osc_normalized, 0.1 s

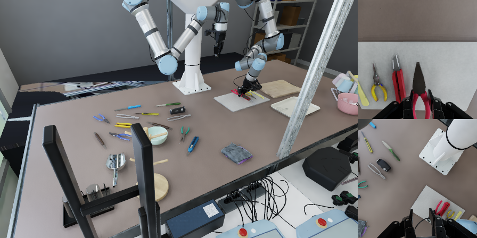R 325 2 359, 1 -1 -100, -58 82 -1, 41. L 401 215 53, -34 0 -94, 0 -100 0, 35. Camera 1445 -870 789, -74 38 -56, 45 89 0

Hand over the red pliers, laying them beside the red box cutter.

[0.000, 0.000, 0.000, 0.000, 0.000, 0.000, 0.07, 0.000, 0.000, 0.000, 0.000, 0.000, 0.000, 1.00]
